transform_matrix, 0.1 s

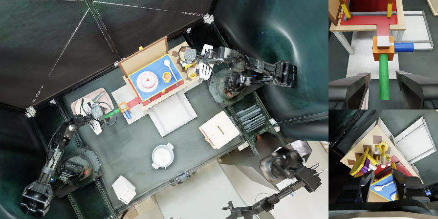R 129 -300 309, 21 28 -94, -79 62 1, 36. L 149 171 245, 1 -70 -71, -100 -1 -1, 35. Camera -109 9 1459, 12 -7 -99, -48 -88 0
right matrix: -0.582 -0.786 0.208 0.129 -0.736 0.618 0.277 -0.300 -0.347 0.008 -0.938 0.309; gripper: 0.036
left matrix: 0.006 -1.000 0.015 0.149 -0.714 -0.014 -0.700 0.171 0.700 -0.007 -0.714 0.245; gripper: 0.035

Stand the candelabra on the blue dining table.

right matrix: -0.576 -0.792 0.203 0.128 -0.741 0.611 0.279 -0.298 -0.345 0.010 -0.939 0.308
left matrix: 0.006 -1.000 0.014 0.149 -0.715 -0.014 -0.699 0.171 0.699 -0.006 -0.715 0.245; gripper: 0.036
